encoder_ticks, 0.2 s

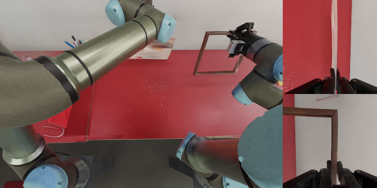R joints 52 -93 136 -191 -57 72, 570 -410 295, 90 0 -43, 43 0 90, 14. L joints 51 -62 76 -109 -86 51, 635 -8 191, 11 0 -99, 99 0 11, 3. Camera 89 8 746, 40 -2 -92, -2 -100 1
2642,986,3593,-122,1404,2862,14,2624,1339,2915,807,1066,2632,3

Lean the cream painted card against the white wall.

2642,986,3593,-122,1404,2862,0,2625,1345,2911,806,1065,2632,0
